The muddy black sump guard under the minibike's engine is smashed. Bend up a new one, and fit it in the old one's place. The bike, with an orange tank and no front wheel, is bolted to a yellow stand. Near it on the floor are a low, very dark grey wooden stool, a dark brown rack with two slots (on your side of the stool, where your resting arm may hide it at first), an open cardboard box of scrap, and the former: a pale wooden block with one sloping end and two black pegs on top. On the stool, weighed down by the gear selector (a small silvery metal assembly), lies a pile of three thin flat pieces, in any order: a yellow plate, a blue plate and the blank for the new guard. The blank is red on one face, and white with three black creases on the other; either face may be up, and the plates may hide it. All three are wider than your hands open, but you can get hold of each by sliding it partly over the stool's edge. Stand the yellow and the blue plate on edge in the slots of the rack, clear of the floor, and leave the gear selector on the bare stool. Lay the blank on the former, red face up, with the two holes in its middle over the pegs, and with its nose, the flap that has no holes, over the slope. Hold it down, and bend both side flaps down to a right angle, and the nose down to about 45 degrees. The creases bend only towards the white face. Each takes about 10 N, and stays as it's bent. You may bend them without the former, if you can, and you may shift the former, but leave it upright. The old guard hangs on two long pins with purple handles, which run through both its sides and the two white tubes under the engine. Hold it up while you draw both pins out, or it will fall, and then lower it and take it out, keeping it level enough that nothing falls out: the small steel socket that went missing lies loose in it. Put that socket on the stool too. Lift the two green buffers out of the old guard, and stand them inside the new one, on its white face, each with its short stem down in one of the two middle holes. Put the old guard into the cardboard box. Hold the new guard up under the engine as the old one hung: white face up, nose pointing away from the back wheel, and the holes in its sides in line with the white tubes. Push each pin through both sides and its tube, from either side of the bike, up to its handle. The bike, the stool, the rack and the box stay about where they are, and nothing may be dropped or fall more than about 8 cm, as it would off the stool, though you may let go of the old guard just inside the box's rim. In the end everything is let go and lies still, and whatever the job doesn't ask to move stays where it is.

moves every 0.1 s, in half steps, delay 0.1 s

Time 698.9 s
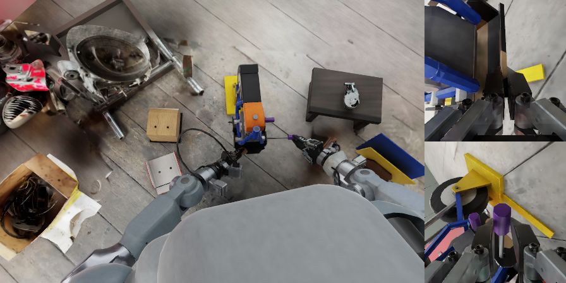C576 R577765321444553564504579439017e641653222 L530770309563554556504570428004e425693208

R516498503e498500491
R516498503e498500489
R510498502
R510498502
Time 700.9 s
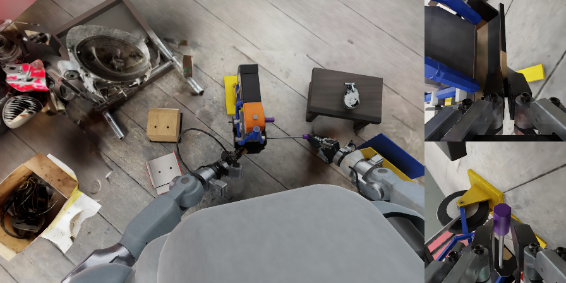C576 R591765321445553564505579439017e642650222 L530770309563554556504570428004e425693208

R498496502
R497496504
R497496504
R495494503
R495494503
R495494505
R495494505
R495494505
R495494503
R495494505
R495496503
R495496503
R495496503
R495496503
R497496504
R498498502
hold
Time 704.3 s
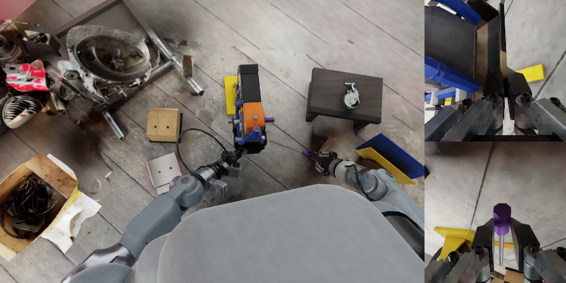C576 R594781306458578547467534412017e627663202 L530770309563554556504570428004e425693208

R495524483472524507490e439552480
R494524480472524509490e439552488
R495524485472524509490
R498528487476518506490
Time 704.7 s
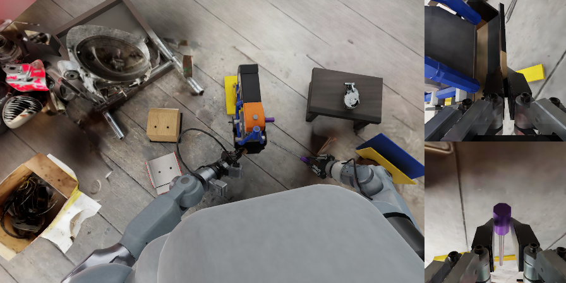C576 R594787301461585536451514414017e616673198 L530770309563554556504570428004e425693208

R496528489485512505490e454538505
R494526489489510506490e445540499
R497520493491510504490
R504514501496506501490
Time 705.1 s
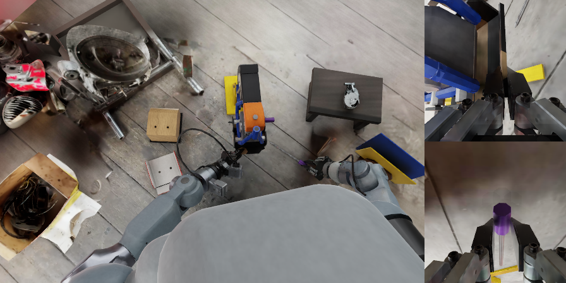C576 R593793299461587530443502418017e607680200 L530770309563554556504570428004e425693208

R500514498e461526503
R499516496e449532502
R498514502
R501514504
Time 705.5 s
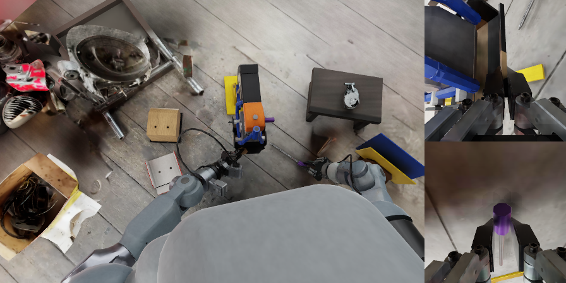C576 R593795298461587529442501418017e602684200 L530770309563554556504570428004e425693208

R500510500e475516505
R498504498e475514503
hold
hold
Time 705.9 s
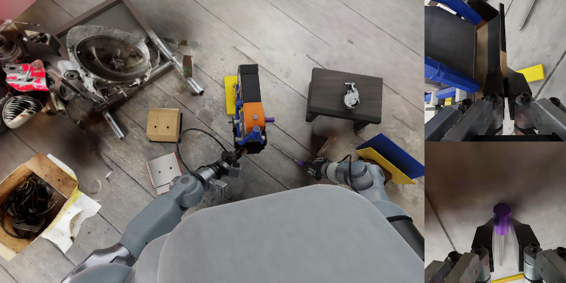C576 R593797299461587530442502419017e598686201 L530770309563554556504570428004e425693208

hold
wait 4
R498500500498500500514
R498500500498500500514
R500500500500500500512
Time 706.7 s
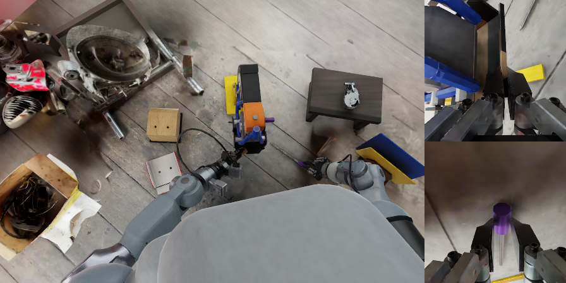C576 R593797298461587529442501419022e598686201 L530770309563554556504570428004e425693208

hold
hold
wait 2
R502468500507494497500
R504434499513490496500
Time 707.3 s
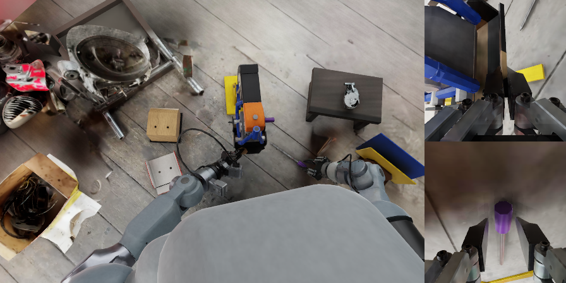C576 R593796299461587530442502418029e598686200 L530770309563554556504570428004e425693208

R491434515522484494500e483486462
R474450530526480493500e476496475
R458460539530480494500
R460462537530478492500
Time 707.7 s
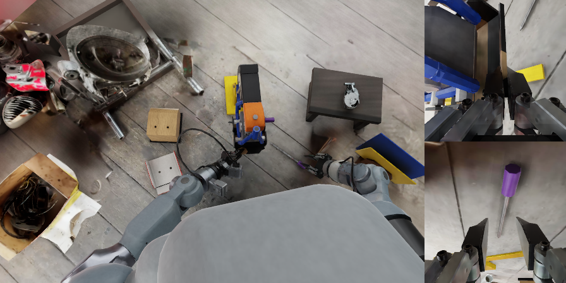C576 R590785303461583539452517414029e596683195 L530770309563554556504570428004e425693208

R457464530528478493500
R457464532528478493500
R459466535528478493500
R457466534528478493500e527486497
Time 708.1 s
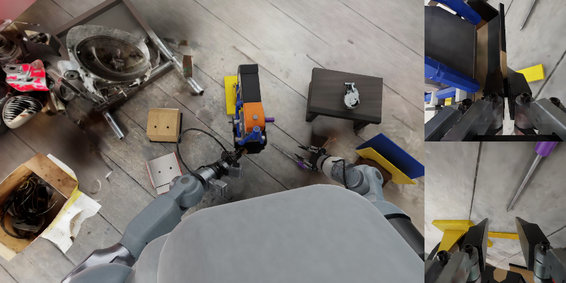C576 R582777311458576549468538413029e596682192 L530770309563554556504570428004e425693208

R457466534528478493500e535484501
R458466528526478493500
R457466530526478493500
R459466535528478491500e530490512
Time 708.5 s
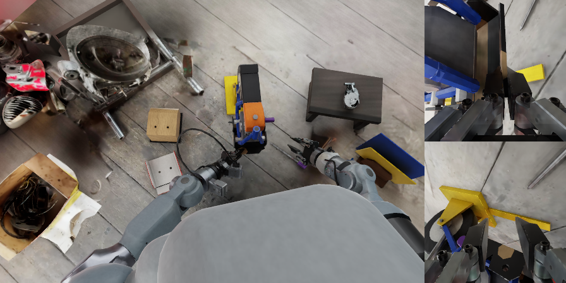C576 R574770319454568557483556419029e600680193 L530770309563554556504570428004e425693208

R458464537530478492505e539490520
R457464534528476493505
R457466532526478493500
R460466539528478493500
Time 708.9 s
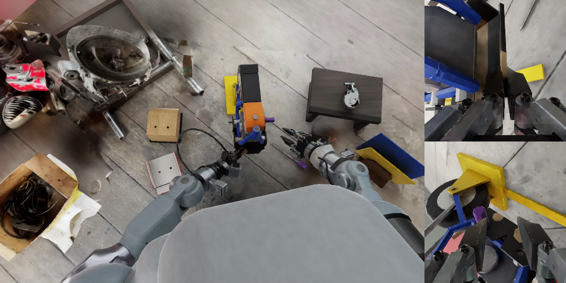C576 R566762326448558563498573431033e605679196 L530770309563554556504570428004e425693208

R473480521517488497500e532494525
R492494509e530490514
R499504496
R499504496
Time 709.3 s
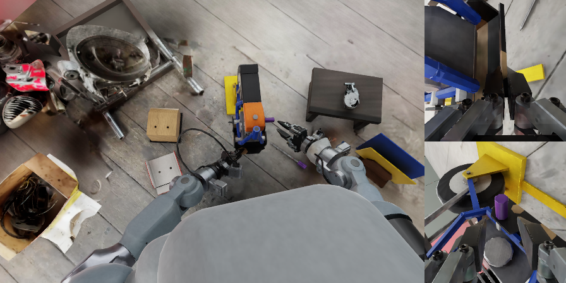C576 R561758330445553565504579439034e609679199 L530770309563554556504570428004e425693208

hold
hold
R492512511
R484520521
R480518527e512510533
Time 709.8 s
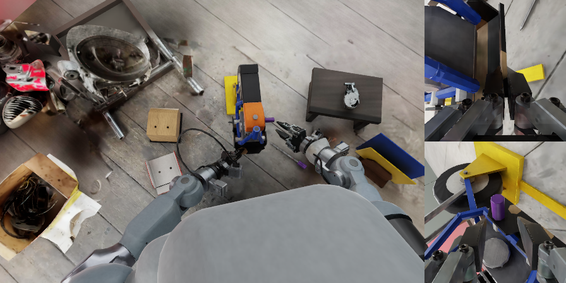C576 R561760331445553564504579439034e609679200 L530770309563554556504570428004e425693208

R484514521e518504532
R489512514
R489510514
R491508515
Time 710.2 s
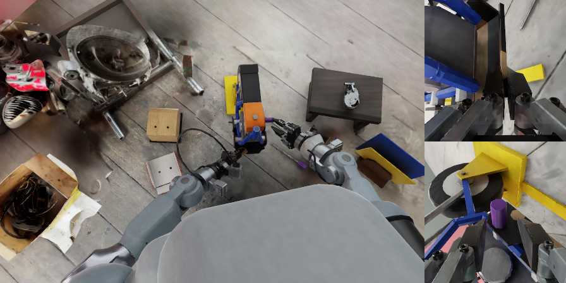C576 R558763335445553564504579439034e610681205 L530770309563554556504570428004e425693208

R491508513e511500518
R492508511e515498519
R492508511
R494504509
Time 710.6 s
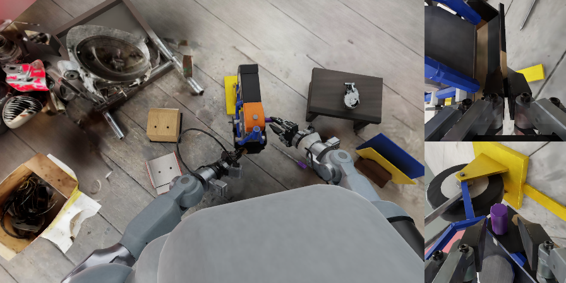C576 R556764337445553564504579439034e611681208 L530770309563554556504570428004e425693208

R497500506
hold
R500500502500500498466
R500500502500500498466
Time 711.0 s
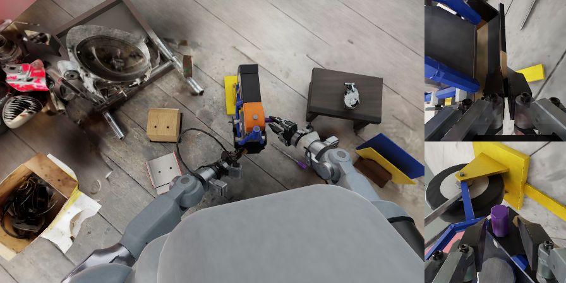C576 R556765337445553564504579439029e611682209 L530770309563554556504570428004e425693208

R498498502502500500477
R498500498500500500484
R498502498500500500484
R498502498500500500484
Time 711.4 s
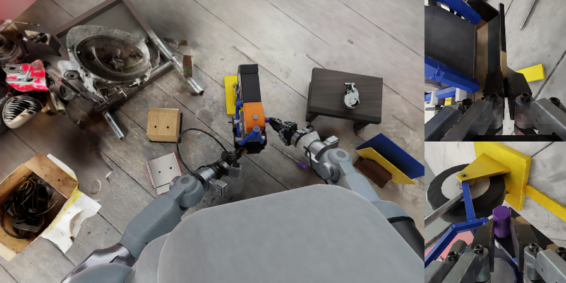C576 R556764338445553565505580440017e612682209 L530770309563554556504570428004e425693208

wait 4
R504500499
R510500500
R516500499
R516500499e521488508
R516502501e524486511
R500500500
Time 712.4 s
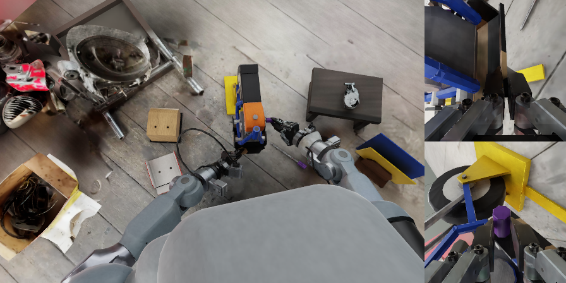C576 R558764338445552565504580440017e613681210 L530770309563554556504570428004e425693208

R500500500
hold
hold
hold
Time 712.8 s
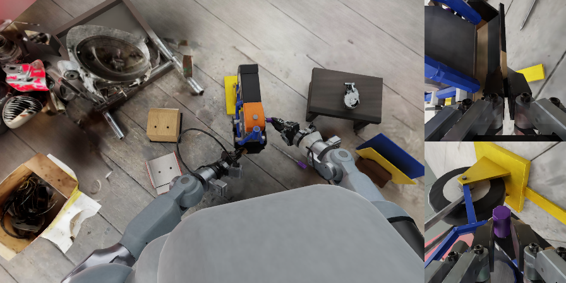C576 R558764338445553565504579439017e614680210 L530770309563554556504570428004e425693208

R506498501
R512498502
R518498501
R520498502
R520498504
R514498503e522488512
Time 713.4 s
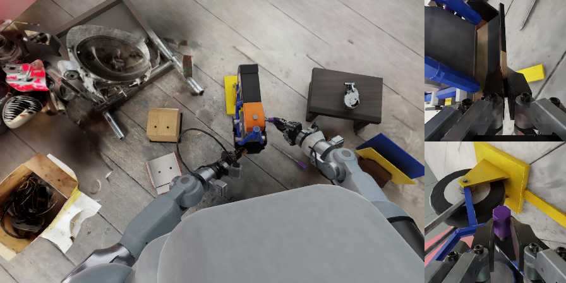C576 R560764338445553564505579439017e616679211 L530770309563554556504570428004e425693208

R518498503e524484513
R518498503
R500500500
R500500500
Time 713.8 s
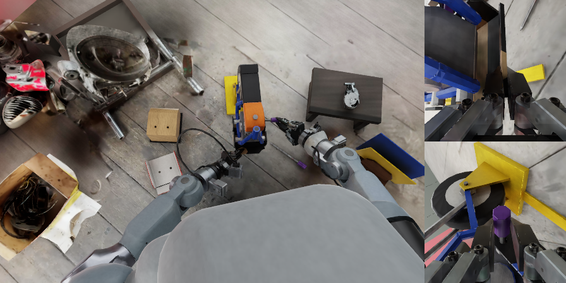C576 R562764338445553564505579439017e619677212 L530770309563554556504570428004e425693208

hold
hold
R506498503
R511498504
R517498505
